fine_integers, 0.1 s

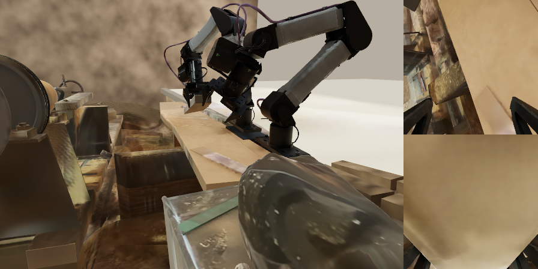R 148 -300 108, 2 46 -89, -100 8 2, 75. L 159 37 133, 29 -62 -73, -74 34 -58, 79. Camera 356 782 263, -19 -95 -25, -98 20 -1
14819,-29998,10783,-18681,20394,4807,7453,15881,3701,13282,13721,-25428,11386,7930

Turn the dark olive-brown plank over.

14796,-29997,10769,-18683,20393,4810,3408,16707,3,15037,10649,-25540,14295,7954
